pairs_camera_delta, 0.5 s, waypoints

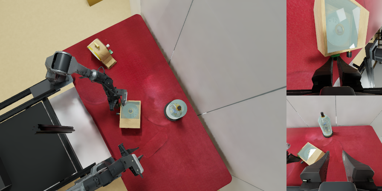R -22 284 1108, 64 -28 72, 50 86 -11, 36. L -158 63 1343, 20 63 75, -2 77 -64, 11. Camera 1397, 0 -16 -99

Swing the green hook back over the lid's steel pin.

R: position x=+0 y=+0 z=+0 rotation rx=-0.4 ry=-0.6 rz=+0.1 grip=+1 | L: position x=+0 y=-4 z=+1 rotation rx=-2.8 ry=+0.6 rz=+0.5 grip=-5
